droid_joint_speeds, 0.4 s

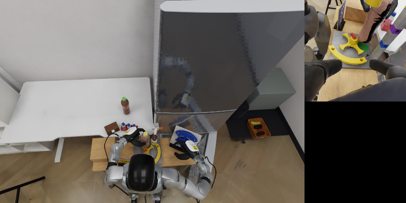R joints 28 -60 0 27 8 -61 14, 218 -212 105, 9 84 -53, 97 6 25, 48, tips -18 91 192, -20 152 199, -18 100 111, -38 101 108, -57 105 101. L joints 9 17 -4 -19 27 4 -39, 285 9 110, -8 -90 -44, 100 -8 -2, 63, tips 10 83 196, 11 161 200, 12 102 112, 31 108 109, 50 113 101. Camera -126 -32 1278, 53 0 -85, 4 -100 2

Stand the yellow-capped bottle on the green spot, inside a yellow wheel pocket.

[0.00, 0.00, 0.00, 0.00, 0.00, 0.00, 0.00, 0.48, 0.000, 0.000, 0.000, 0.000, 0.000, 0.000, 0.000, 0.000, 0.000, 0.000, 0.000, 0.000, 0.000, 0.000, 0.000, 0.02, -0.02, -0.04, 0.17, 0.04, -0.14, 0.13, 0.84, 0.000, 0.000, 0.000, 0.000, 0.000, 0.000, 0.000, 0.000, 0.000, 0.000, 0.000, 0.000, 0.000, 0.000, 0.000]
